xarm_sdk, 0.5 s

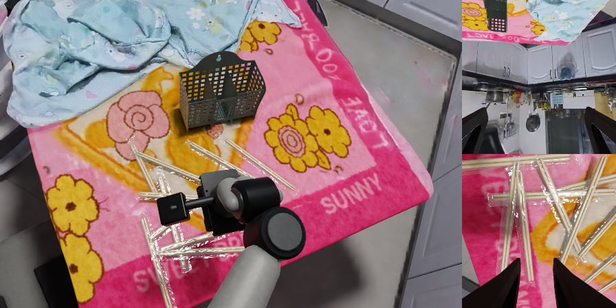R 394 -134 125, -13 14 -98, 28 96 10, 30. L 274 258 450, 78 3 -62, -2 100 1, 89. Camera 226 -291 788, 35 32 -88, 84 -52 15
right.set_servo_cartesian([394.3, -134.0, 124.5, 174.2, -9.7, 164.8])
right.set_gripper_position(283)
left.set_servo_cartesian([273.8, 258.1, 450.2, 178.8, 51.7, -179.7])
left.set_gripper_position(843)

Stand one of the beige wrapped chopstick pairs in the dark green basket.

right.set_servo_cartesian([445.1, -100.8, 84.6, 176.5, -16.1, 155.4])
right.set_gripper_position(281)
left.set_gripper_position(841)
